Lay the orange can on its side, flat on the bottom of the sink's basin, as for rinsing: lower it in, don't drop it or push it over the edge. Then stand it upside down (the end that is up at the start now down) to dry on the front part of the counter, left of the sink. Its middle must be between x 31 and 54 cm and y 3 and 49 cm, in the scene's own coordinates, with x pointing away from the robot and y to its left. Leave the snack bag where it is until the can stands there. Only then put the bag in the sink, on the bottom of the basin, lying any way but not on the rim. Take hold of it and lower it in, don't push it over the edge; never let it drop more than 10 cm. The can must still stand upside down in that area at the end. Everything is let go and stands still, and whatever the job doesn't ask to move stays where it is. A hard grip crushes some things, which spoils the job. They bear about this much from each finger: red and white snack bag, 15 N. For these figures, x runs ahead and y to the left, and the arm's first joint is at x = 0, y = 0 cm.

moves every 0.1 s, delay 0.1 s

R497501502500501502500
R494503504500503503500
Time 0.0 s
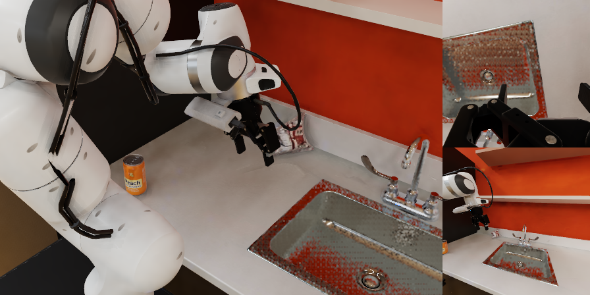C533 R519655477524597499437516576087e446546384

R485506509499506508500
R477508515499509512500
R468510522498512517500
R463510527497514520500
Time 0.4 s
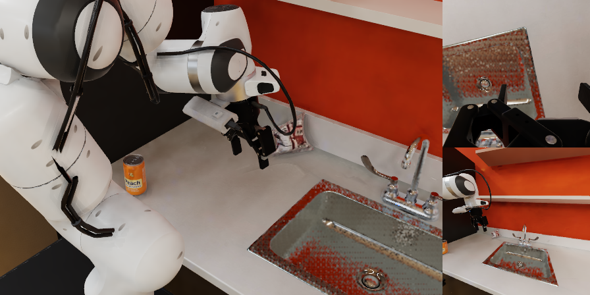C533 R514658479515599498441511580087e448546386

R460511530496516522500
R459512532496516523500
R459513533496517524500
R459513533496517524500
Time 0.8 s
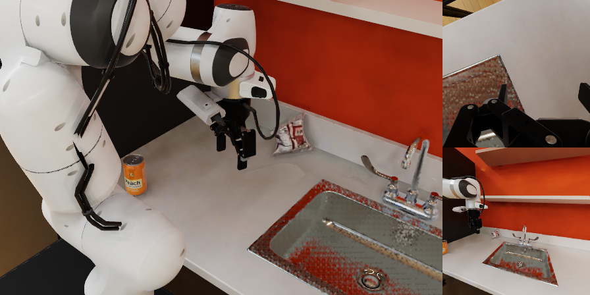C533 R504661485496600496451502587087e454545392

R459513532496517524500
R459512532496516524500
R459511532496516524500
R459510532496516524500
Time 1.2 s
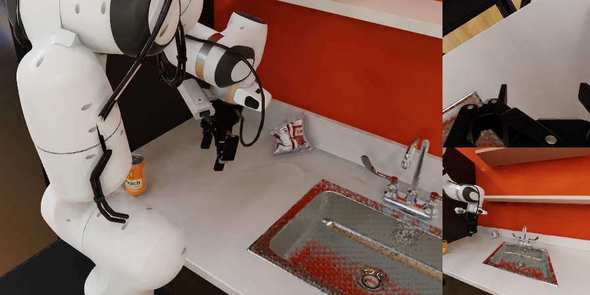C533 R490667494470595496468494595087e462545403

R460510532495516524500
R460510532495516524500
R460510532496516524500
R460509533496516524500
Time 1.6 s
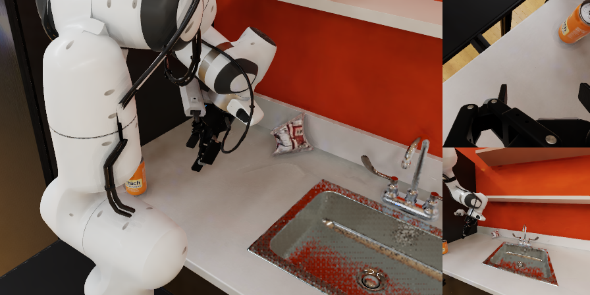C533 R478671501449586500486491599087e468547411

R460510532496516524500
R461509531496516523500
R472505525496512517500
R476507521497511516500
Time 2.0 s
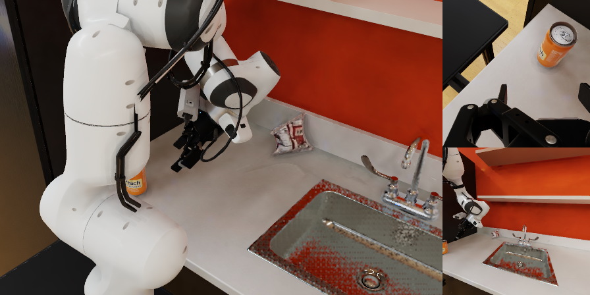C533 R467676508433573508503492600087e473550419

R479507519497510516500
R480508518498510516500
R486505514498506512500
R490505512499505511500
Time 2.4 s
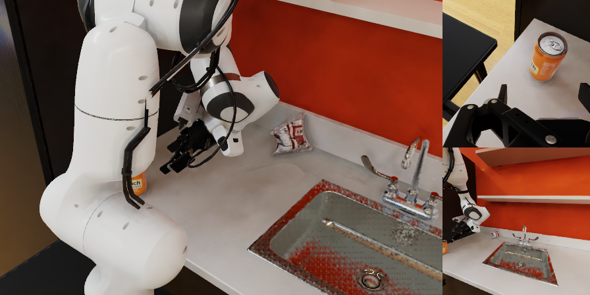C533 R462680511425565512514497599087e476553424

R492504511500505510500
R494503510501505509500
R495503509501504509500
R496503508501504508500
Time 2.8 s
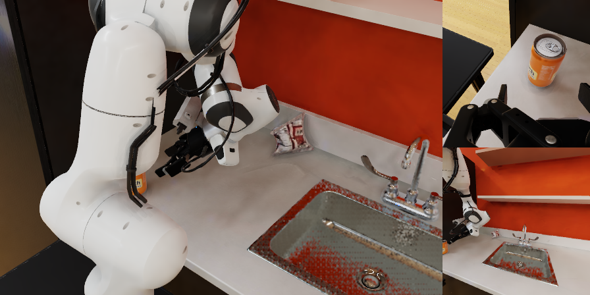C533 R460683512422560515519499598087e479555428

R497503508502503508500
R497503508502503508500
R498501507502503508500
R499499507502502506500
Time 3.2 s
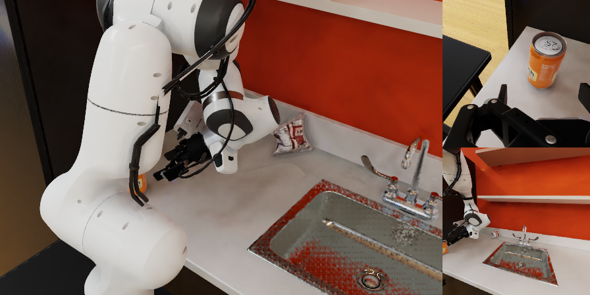C533 R459685513420557517522500598087e481557429

R499496507502501505500
R499494507502501504500
R499492507502500503500
R499492507502500503500
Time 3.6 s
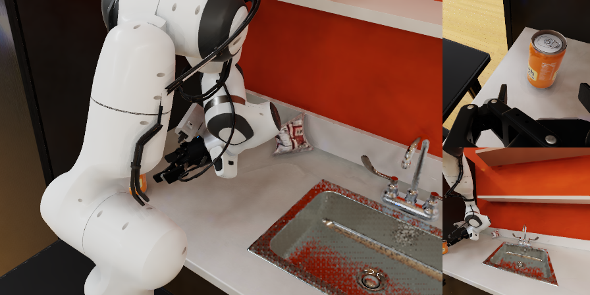C533 R459686513419555519523501597087e482558431

R500494506502500503500
R500497503
hold
hold
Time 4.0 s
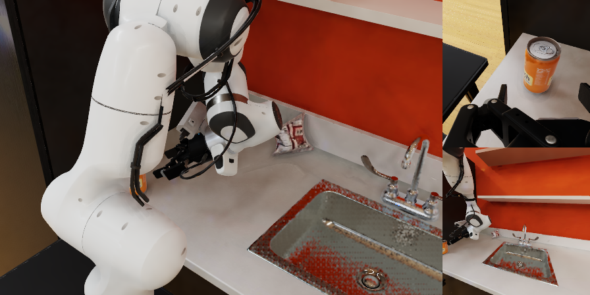C533 R459685514417553520523500597087e483558431

hold
hold
hold
R497502502
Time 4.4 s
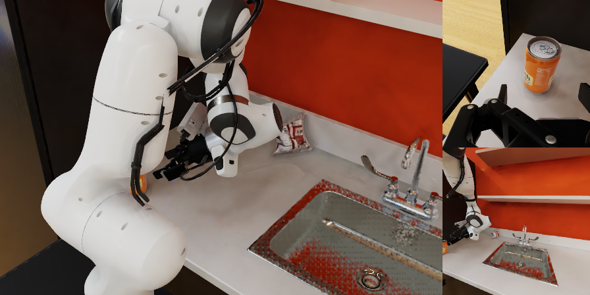C533 R458685515417552519523500597087e483558431

R494505503
R485512506
R478518509
R473524512
R472527513499500497500
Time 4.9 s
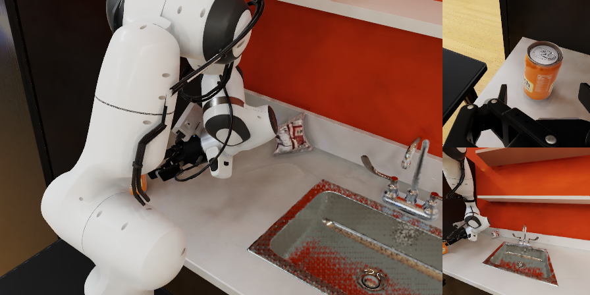C533 R453687516416550520523500597087e483560433

R475525512499500497500
R482521510499500497500
R486517508500500497500
R490515507500501497500
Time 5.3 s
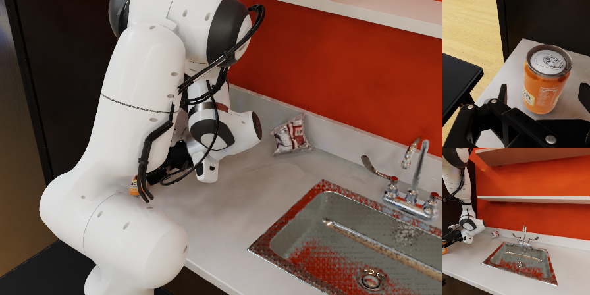C533 R445692519416550519522501598087e483562438

R491513506500501497500
R492512506500501496500
R492512505499500496500
R494511504499500496500
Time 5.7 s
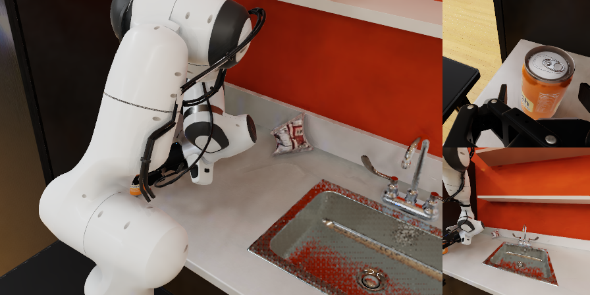C533 R443694520416550520523500597087e483564440

R493510504499500497500
R493510504499501497500
R495509503499501497500
R497509502500500496500
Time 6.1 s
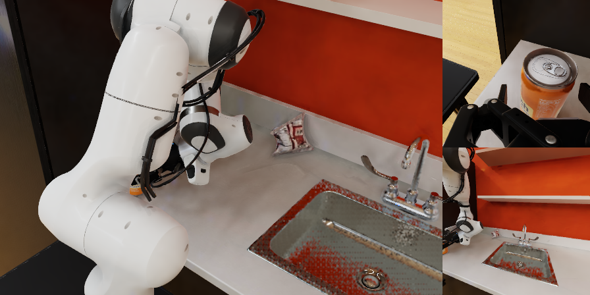C533 R441695521416550519523501597087e483565441

R499508501500500496500
R500507501500500496460
R500506501500500496460
R500506501499501496460
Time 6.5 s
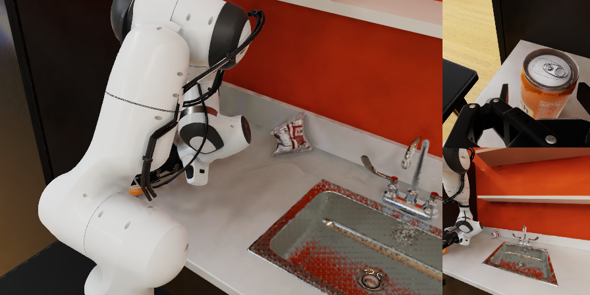C533 R440696521416551519523500597075e483565441

R499505501499500497460
R499503500499500498460
R501502499499500499460
R502502498499501499460
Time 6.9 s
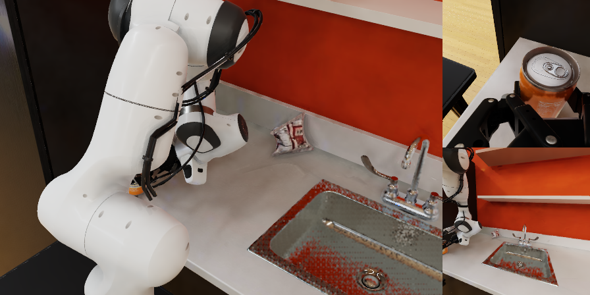C533 R440697522417552519522500597057e482565441

R503502498499501499460
R503502498
R503502498
R503502498
R503502498
R503502498
R503502498
R503502498
R503502498
R503502498
R503502498
R503502498
R503502498
R503502498
R503502498
R503502498
R503502498
R503498497
R504495497
R512487494498501497490
R520479490497502495490
R531474484495502492490
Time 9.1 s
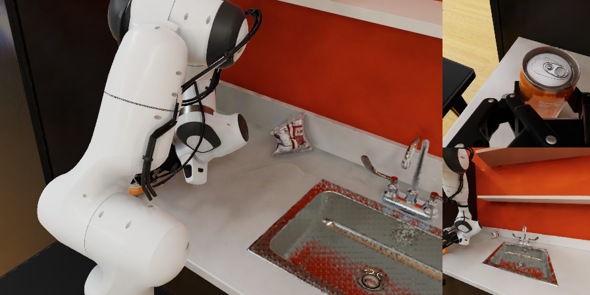C533 R442696523418553521524500597057e482564440

R538469477494501490490
R537469474494501489490
R538472471493502489490
R540477469493502488490
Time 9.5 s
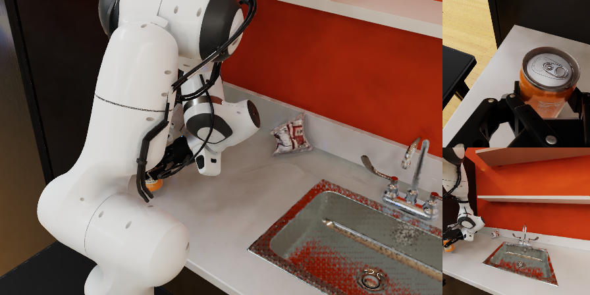C533 R453691520424562520526501596057e479559434

R542481467492502488490
R531485472494501491490
R532488472494502492490
R535491471493502491490
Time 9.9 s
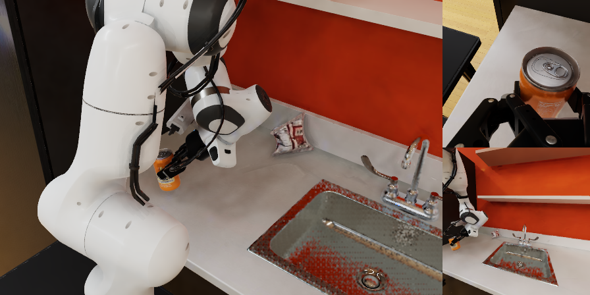C533 R463688515431570519529503596057e477555429

R542492469492502489490
R533492474494502492490
R534491474494502491490
R536492473494502490490
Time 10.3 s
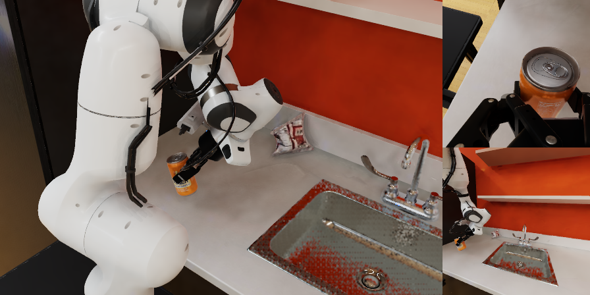C533 R475689510438577517531505595057e477553425

R541492470493502489490
R531491474494502492490
R533491474494502492490
R536492473493502490490
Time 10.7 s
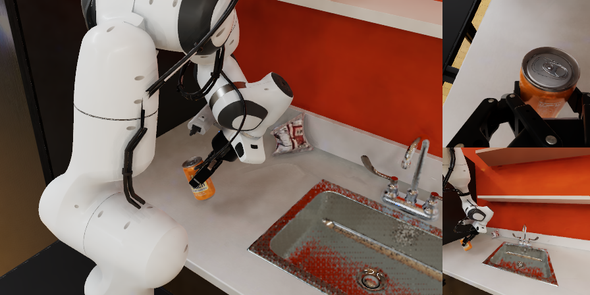C533 R486689505446583514534506594057e477552422

R541493470493502489490
R532492475494502491490
R533492474494502491490
R536493473494503490490
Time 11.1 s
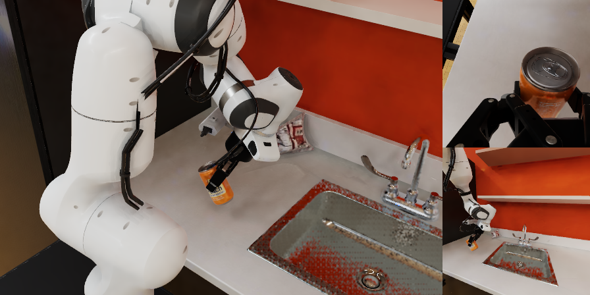C533 R497689501454588511536507593057e477551420

R541493470493503489490
R532493474494502492490
R533492473494502491490
R536493473494502490490
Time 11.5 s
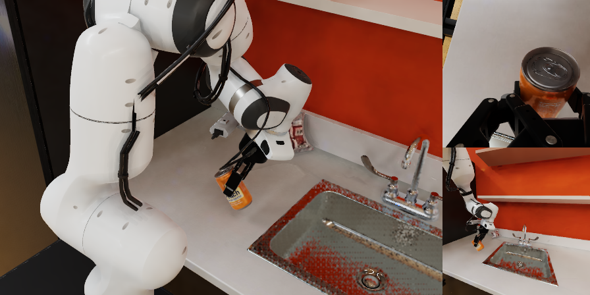C533 R507689497462592508539508592057e478551419

R541493472493503489490
R532492476494503491490
R533492476494503491490
R537492475494502490490
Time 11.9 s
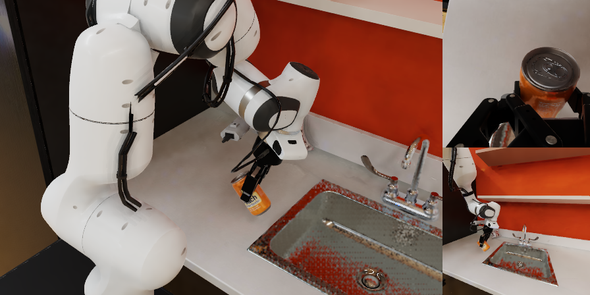C533 R518689491472596504542508590057e478551417

R543492473493502489490
R534492478495502492490
R536493478495503491490
R539494477494503490490
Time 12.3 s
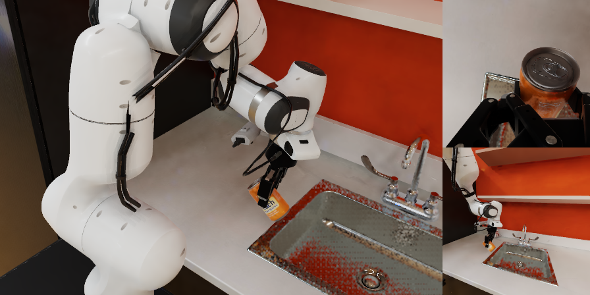C533 R529689486481598501545508589057e479551416

R544495475493503489490
R534496480494502492490
R536500480494502491490
R539505479493502490490
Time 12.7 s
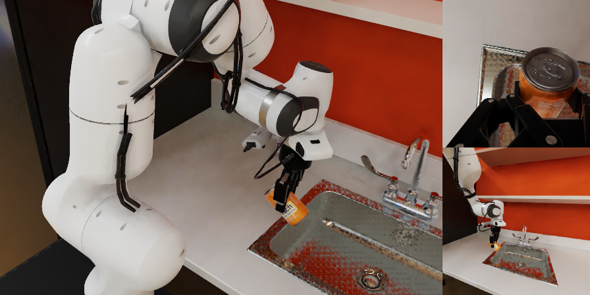C533 R539689481490599497548507588057e481551416

R545509476492503489490
R535508481494503492490
R536511481494503492490
R538514480494502490490
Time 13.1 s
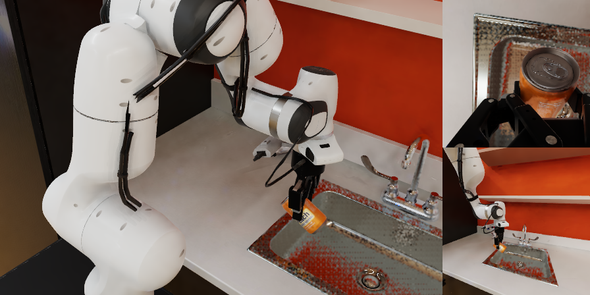C533 R549692476499600492551507586057e483552418

R543517478493502489490
R534514481494502491490
R535515481493502491490
R538516481493503490490
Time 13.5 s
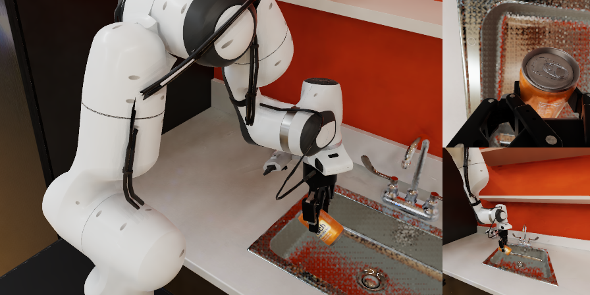C533 R558697471508599488553506585057e487555421

R542517479493503489490
R534514484494502491490
R532518484494502491490
R533522484493502490490
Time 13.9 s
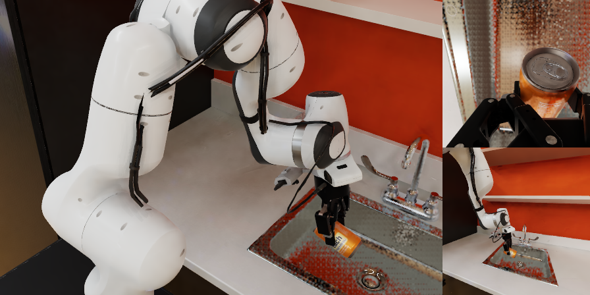C533 R568702466517597483556505583057e491559425

R534525483492502488490
R533533483492502488490
R530539485492503487490
R527541486492503487490
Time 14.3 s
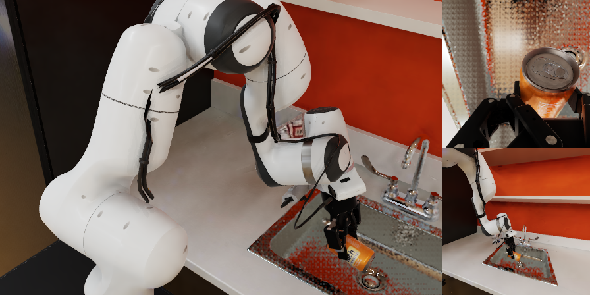C533 R576711461527594477559503581057e494565433

R523542489492502488490
R519539491493501490490
R517534493494501491490
R515528493495501492490
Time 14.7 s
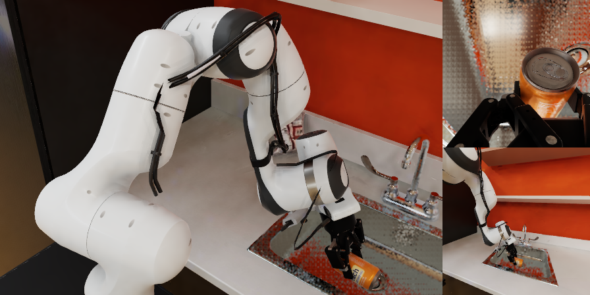C533 R579721459534590472561501579057e496573443

R513517493496500494490
R511513493496500495490
R510511493497500496490
R508510493497500497490
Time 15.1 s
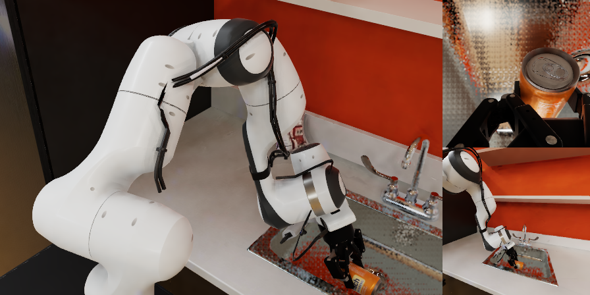C533 R581729459539587469562500579057e496581450

R507510493497500497490
R507510493497500498490
R506508493497500498490
R506508494498500498490
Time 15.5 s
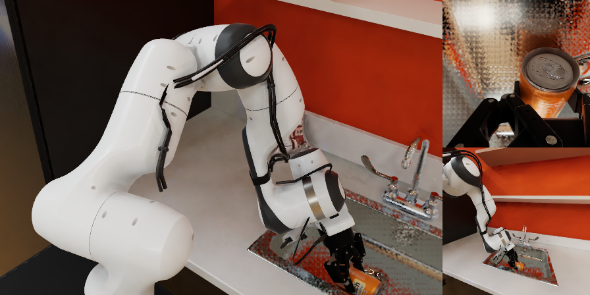C533 R582732459540586468562500578057e496584452

R505508494
R504505493
R504503493
R504502493
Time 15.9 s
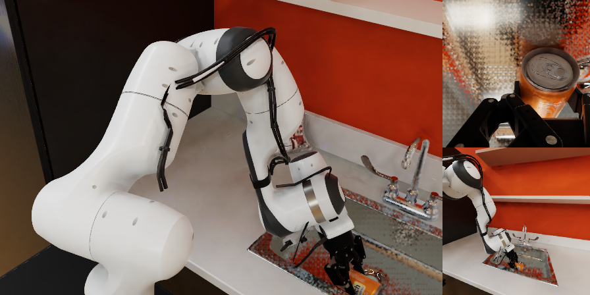C533 R583733459540586468563499578057e496586453

R503501493
R503501493
R503501493
R502501493
R502501494
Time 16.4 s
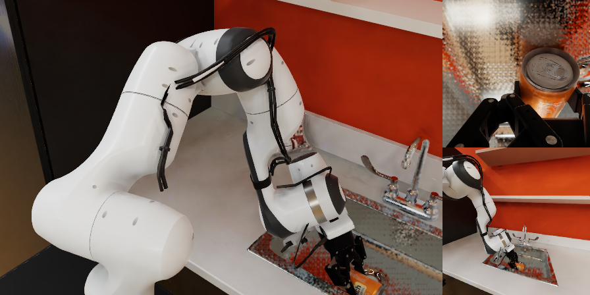C533 R583733458541585468562499578057e496586453

R501502496
R500502497
R500502498
R500502498
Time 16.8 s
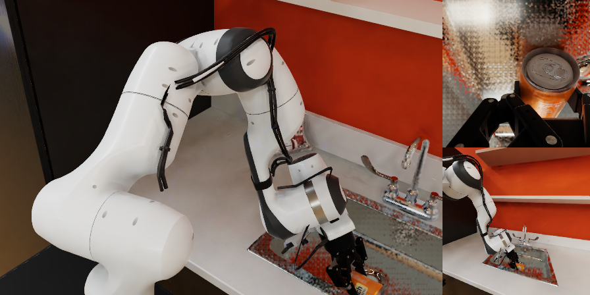C533 R584733457542585468562500578057e496586453

R500502498
R499501499
R499502499
R498502500
R498503500499500501530
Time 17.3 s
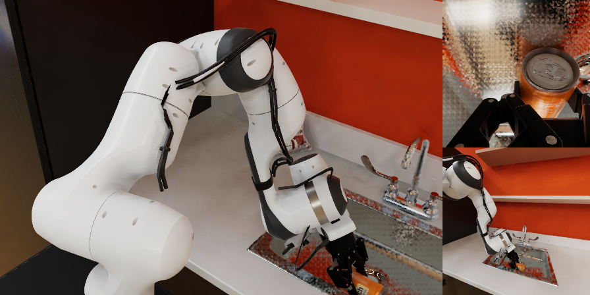C533 R584733457542585467562500578057e497587453

R498504500499500501530
R498504500500500501530
R499503502500499500523
R500500503502499501515
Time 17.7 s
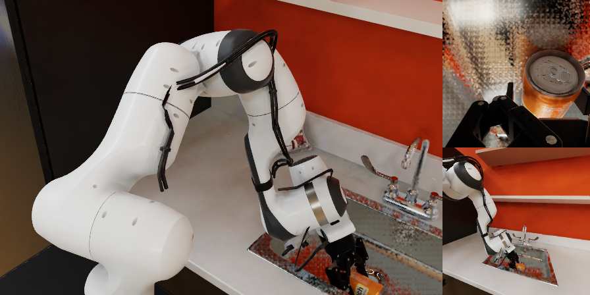C533 R584735456541585466562501578081e497587453

R500498505503499502506
R500496506506500506500
R499494506509499510500
R499491506513499515500
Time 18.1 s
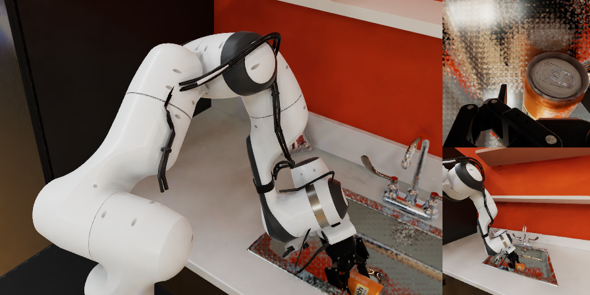C533 R584736456538586467563502578087e501587450

R499486506516499518500
R500482506519499520500
R499480506519499520500
R498480506519498520500
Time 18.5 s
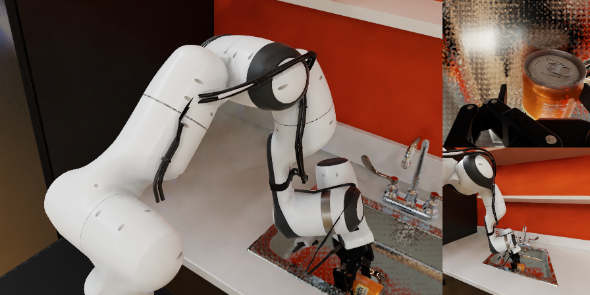C533 R584736456523595479563502577087e511583438

R496481505518498520500
R494485506517498520500
R493488507517498520500
R493492508517498521500
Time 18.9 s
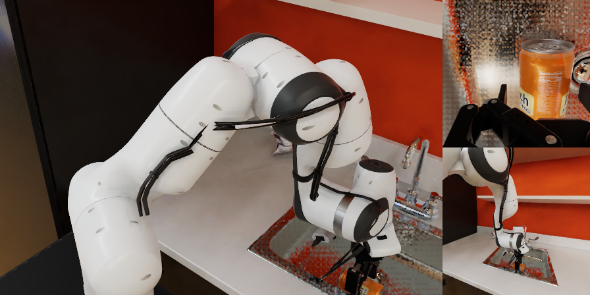C533 R585732456501600498564501577087e522580415

R494496509518498521500
R495501510519498521500
R496506510519498520500
R496508511519498520500
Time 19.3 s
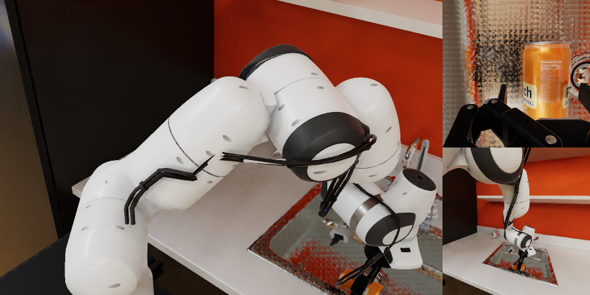C533 R583730455480597513563502577087e528584401

R497508513519498520500
R497507514518499519500
R499506515517499517500
R499504515515499513500
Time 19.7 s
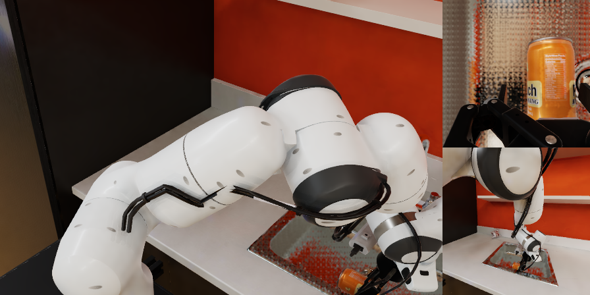C533 R583732455462589527563503578087e533592392

R499503515512499510500
R498501514509499506500
R497500514506499504500
R496498513505499502500
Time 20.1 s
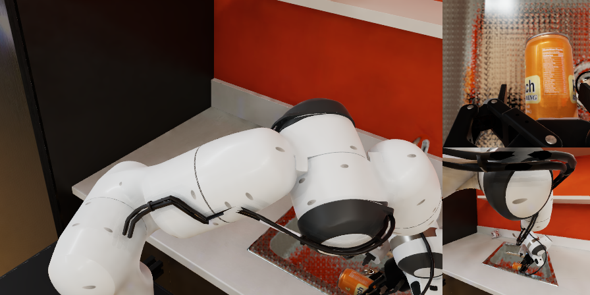C533 R583734456456584533563502578087e535598389

R496497512504499502500
R496497510504499502500
R497498507
R498500505
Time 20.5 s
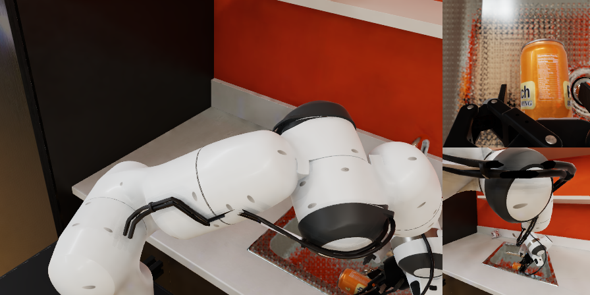C533 R582733458455582536562500578087e536599389

R499501503
R499502501
hold
R500501498
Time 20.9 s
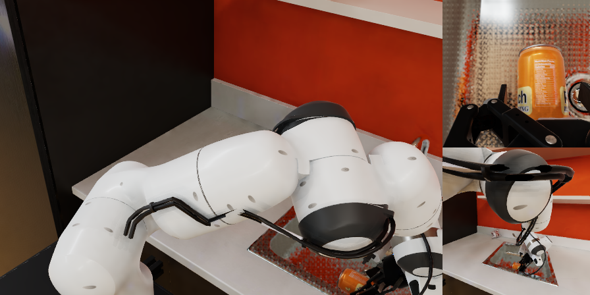C533 R582733459454581537562500578087e536599389

R501501497
R501501497
R501500498
hold
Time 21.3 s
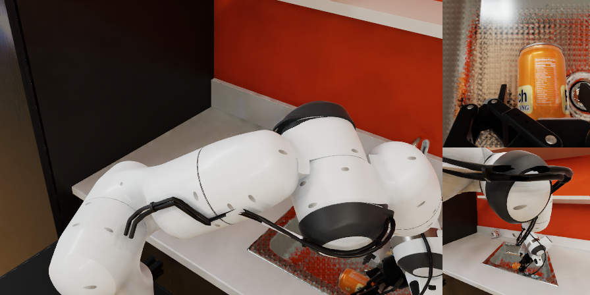C533 R582733459454581536562500578087e536599389

hold
hold
R499499500499500500460
R499499500499500500460
